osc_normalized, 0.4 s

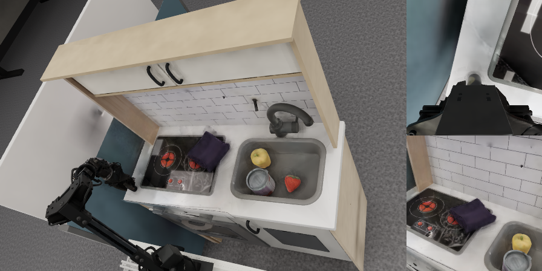R 215 254 37, 0 0 -100, 23 -97 0, 19. Camera -29 -501 767, 42 53 -74, 22 -85 -48

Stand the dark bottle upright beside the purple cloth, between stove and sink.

[-0.017, -0.011, 0.053, -0.008, 0.009, 0.000, 1.00]
